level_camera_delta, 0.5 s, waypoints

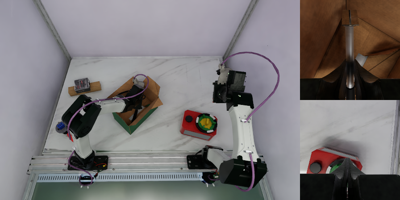R 324 726 458, -1 72 69, 100 0 2, 0. L -66 923 527, 19 75 63, 97 -4 -24, 13. Camera 960, 0 86 51, 100 0 0

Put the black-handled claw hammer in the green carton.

R500500500 L500500500500500500498
